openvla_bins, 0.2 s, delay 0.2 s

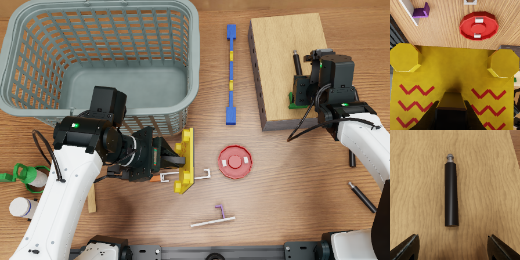R 287 -125 849, 0 -42 91, 100 -5 -2, 56. L -46 68 705, 73 25 64, -3 -92 39, 17. Camera 895, -4 -34 -94

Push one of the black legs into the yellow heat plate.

128 120 138 128 125 124 150 128 128 128 128 128 128 0
